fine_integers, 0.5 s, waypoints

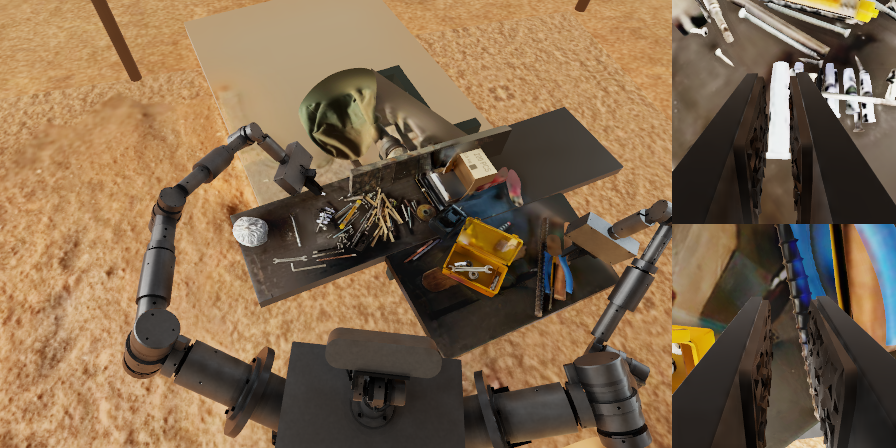R 485 -556 142, 11 24 -96, -39 -88 -27, 12. L 669 204 92, -6 -60 -80, -99 13 -3, 8. Camera -171 41 1240, 53 6 -85, 11 -99 0
48548,-55627,14228,-28165,5937,-862,1221,66919,20356,9191,17081,-19661,6066,765

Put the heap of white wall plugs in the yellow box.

48610,-55820,14381,-28201,5958,-926,1218,66096,5392,9920,17702,-18824,6130,90
